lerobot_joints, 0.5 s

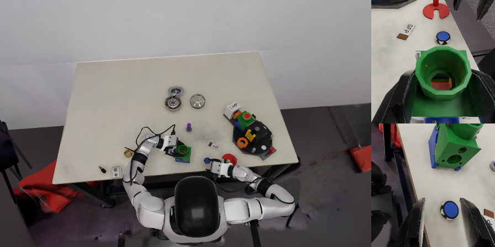R joints -12 -78 46 -21 28 -11 18, 233 -93 65, 43 77 -47, 89 -27 37, 39. L joints -53 37 -45 38 -31 -6 -78, 305 27 81, -14 -87 -48, -99 17 -2, 49. Camera -100 35 1049, 49 -3 -87, -5 -100 0
{"right_j1.pos": -12.5, "right_j2.pos": -78.2, "right_j3.pos": 45.5, "right_j4.pos": -21.0, "right_j5.pos": 28.5, "right_j6.pos": -11.3, "right_j7.pos": 17.9, "right_grip.pos": 48, "left_j1.pos": -53.4, "left_j2.pos": 37.1, "left_j3.pos": -44.9, "left_j4.pos": 38.2, "left_j5.pos": -31.2, "left_j6.pos": -6.2, "left_j7.pos": -78.1, "left_grip.pos": 59}

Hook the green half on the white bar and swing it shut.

{"right_j1.pos": -12.5, "right_j2.pos": -78.2, "right_j3.pos": 45.5, "right_j4.pos": -21.0, "right_j5.pos": 28.5, "right_j6.pos": -11.3, "right_j7.pos": 17.9, "right_grip.pos": 48, "left_j1.pos": -53.7, "left_j2.pos": 36.9, "left_j3.pos": -44.9, "left_j4.pos": 38.6, "left_j5.pos": -31.2, "left_j6.pos": -6.4, "left_j7.pos": -78.7, "left_grip.pos": 72}
